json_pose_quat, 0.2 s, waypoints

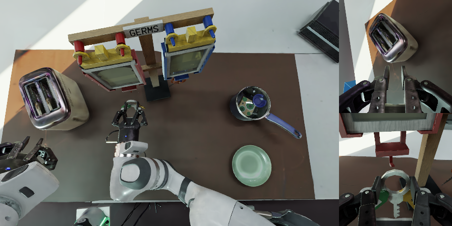R 594 150 171, 96 3 -27, 3 -100 1, 47. L 448 359 368, 48 41 -78, -21 -80 -55, 24. Camera 470 4 763, 15 -2 -99, 0 -100 2
{"right": {"position": [0.594, 0.150, 0.171], "rotation": [0.004, -0.797, -0.017, -0.604], "gripper": 0.047}, "left": {"position": [0.448, 0.359, 0.368], "rotation": [0.260, -0.927, 0.173, -0.209], "gripper": 0.024}}

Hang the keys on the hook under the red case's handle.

{"right": {"position": [0.608, 0.150, 0.170], "rotation": [0.003, -0.796, -0.020, -0.605], "gripper": 0.007}}
